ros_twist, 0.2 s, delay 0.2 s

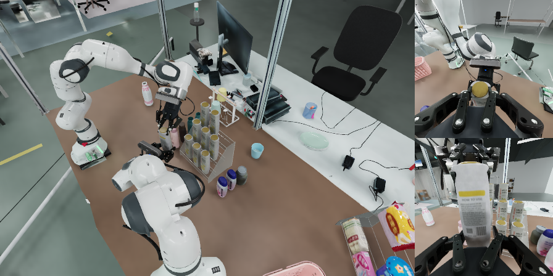R 297 56 273, 93 30 -22, 31 -95 0, 67. L 281 55 394, -72 -37 -59, -45 89 0, 40. Camera -54 -692 1262, 42 51 -76, 78 -63 0

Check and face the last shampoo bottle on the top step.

right_twist: {linear: {x: -0.064, y: -0.021, z: 0.014}, angular: {x: -0.01, y: 0.00, z: -0.01}}
right_gripper: {position: 0.088}
left_twist: {linear: {x: 0.004, y: -0.005, z: 0.005}, angular: {x: -0.03, y: 0.01, z: 0.52}}
left_gripper: {position: 0.001}
